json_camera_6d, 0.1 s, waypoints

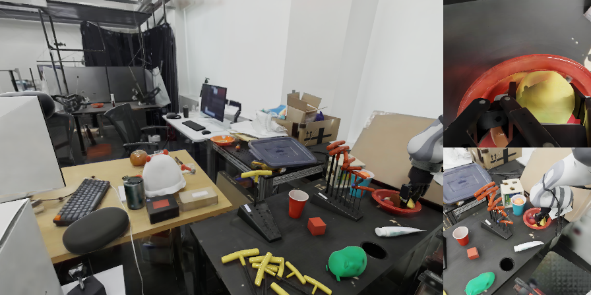R 800 242 923, -10 94 33, -94 1 -33, 57. Camera 611, 1 -93 -36
{"arm": {"position": [0.800, 0.242, 0.923], "rotation": [0.318, 0.346, -0.883, -0.942, 0.012, -0.334], "gripper": 0.057}}

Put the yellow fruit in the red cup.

{"arm": {"position": [0.800, 0.196, 0.903], "rotation": [0.319, 0.343, -0.883, -0.941, 0.005, -0.339], "gripper": 0.016}}
